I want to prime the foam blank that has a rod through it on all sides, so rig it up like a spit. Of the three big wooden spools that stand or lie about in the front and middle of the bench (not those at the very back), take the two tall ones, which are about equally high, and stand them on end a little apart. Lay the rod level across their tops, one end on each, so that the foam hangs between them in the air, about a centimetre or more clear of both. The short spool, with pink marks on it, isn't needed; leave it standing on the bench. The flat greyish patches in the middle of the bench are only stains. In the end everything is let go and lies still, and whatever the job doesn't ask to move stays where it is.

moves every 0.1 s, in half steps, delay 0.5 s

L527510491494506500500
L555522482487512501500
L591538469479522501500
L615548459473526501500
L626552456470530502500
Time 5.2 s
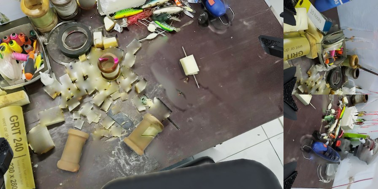C573 R581660348445558560571495570082e617640230 L403660276492557582600501509083e454654169

L628550456470530502500
L617546459473528501500
L607540463477526500500
L573526476485518500500
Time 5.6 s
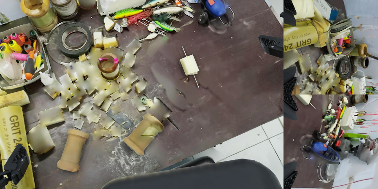C573 R581660348445558560571495570082e617640230 L419667271501567574600502497083e450650162

L545514485490510499500
L521506493494504500500
L511502497
L504500499
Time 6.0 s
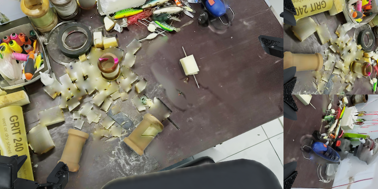C573 R581660348445558560571495570082e617640230 L441676263512579560598501478083e443645156

hold
hold
hold
L507518512500498500500
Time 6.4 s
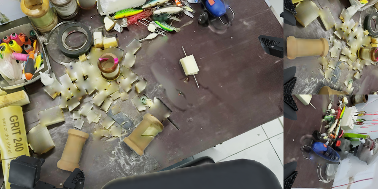C573 R581660348445558560571495570082e617640230 L446678261515581557597501474083e441644156

L512536526
L515552537
L515560543
L513552537
L511538528e534518520
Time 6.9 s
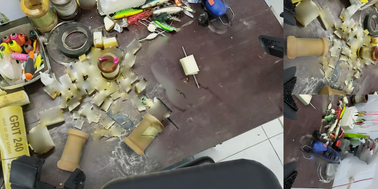C573 R581660348445558560571495570082e617640230 L447678261515581557597501474083e442644156

L505522518e530514512
L505516512
L502506507500498500460
L501502504500498500460
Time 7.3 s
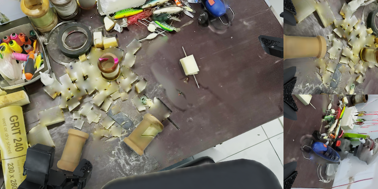C573 R581660348445558560571495570082e617640230 L449690268514581557597501474083e447648160

L501500502500500500460
L499500502500500500460
L499500502500500500460
L499500502500500500460
